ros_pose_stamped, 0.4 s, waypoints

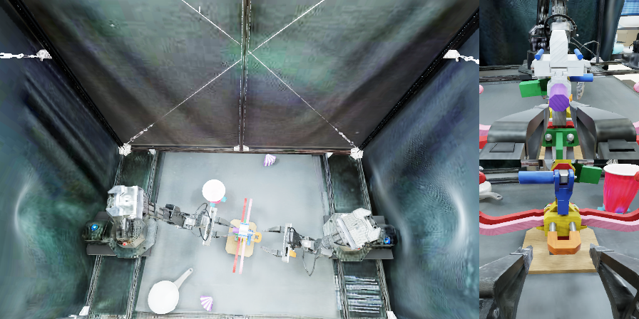R -26 -98 86, 16 97 -17, 99 -16 -1, 60. L -2 28 134, -16 -99 -2, -99 16 0, 19. Camera -219 16 1240, 44 -1 -90, 1 -100 1
right_pose: {position: {x: -0.0263, y: -0.0983, z: 0.0859}, orientation: {x: -0.585, y: -0.493, z: -0.488, w: 0.421}}
right_gripper: {position: 0.0596}
left_pose: {position: {x: -0.0016, y: 0.0281, z: 0.1339}, orientation: {x: 0.463, y: -0.543, z: 0.456, w: 0.532}}
left_gripper: {position: 0.0193}

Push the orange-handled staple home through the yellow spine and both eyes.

right_pose: {position: {x: -0.0188, y: -0.0764, z: 0.0764}, orientation: {x: -0.589, y: -0.494, z: -0.489, w: 0.413}}
right_gripper: {position: 0.0605}
left_pose: {position: {x: -0.0017, y: 0.0282, z: 0.1340}, orientation: {x: 0.463, y: -0.543, z: 0.456, w: 0.532}}
left_gripper: {position: 0.0082}
